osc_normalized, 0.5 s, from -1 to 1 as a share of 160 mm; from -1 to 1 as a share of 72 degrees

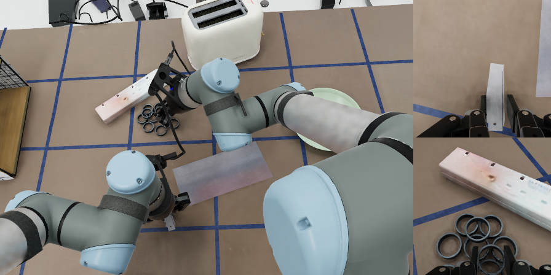R 642 146 29, 22 57 -79, 93 -36 0, 31. L 349 121 16, 0 0 -100, 29 -96 0, 26. Camera 181 -21 813, 42 4 -90, -3 -100 -6

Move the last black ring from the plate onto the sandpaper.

[-0.007, -0.020, 0.125, 0.000, 0.000, 0.000, 0.05, -0.003, 0.000, 0.306, 0.000, 0.000, 0.000, 0.40]
